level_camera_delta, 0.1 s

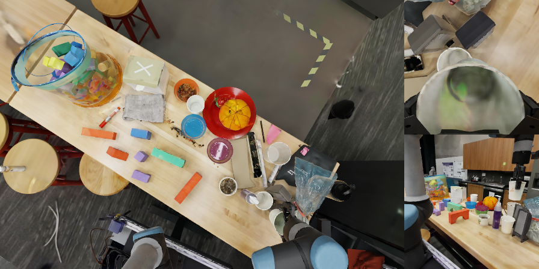R 273 794 -207, 0 100 0, -4 0 -100, 74. Camera 1078, 0 99 11, 100 0 0

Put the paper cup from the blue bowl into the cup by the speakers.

R497589526500500500499
